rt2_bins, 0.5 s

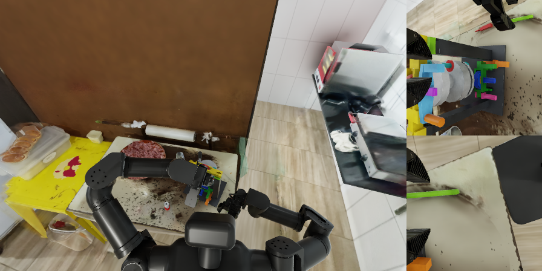R 314 -106 85, 9 16 -98, 38 91 18, 64. L 401 15 323, 48 -16 -86, 33 94 1, 25. Camera -121 26 1207, 68 1 -73, 4 -100 2

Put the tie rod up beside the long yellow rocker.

0 128 125 124 116 135 132 100 128 128 128 128 128 128 193
